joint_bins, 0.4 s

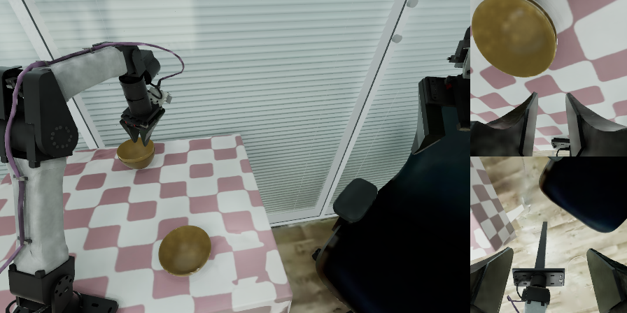R joints -11 87 111 -86 -5 -9, 284 -356 310, 48 -1 -88, -1 -100 0, 87. L joints -3 121 116 -74 -7 10, 416 318 140, 18 12 -98, -19 -97 -15, 32. Camera -81 -54 563, 74 13 -66, 17 -99 0

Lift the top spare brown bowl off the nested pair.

128 128 128 128 128 128 255 127 133 126 133 127 130 91
